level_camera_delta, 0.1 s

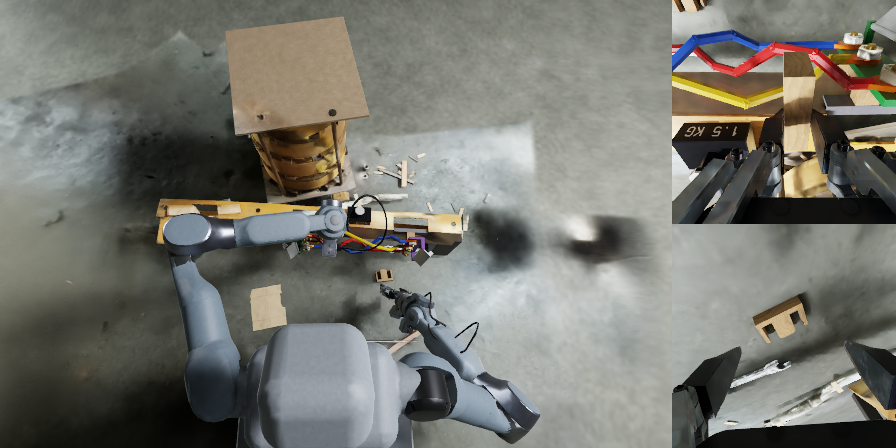R 240 1433 277, -18 84 51, -95 -29 14, 86. L -5 1158 414, 1 97 25, -100 -1 5, 20. Camera 1546, 1 93 36, 100 -1 0

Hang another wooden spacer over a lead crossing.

R497531504516488483501 L500501498500500500487
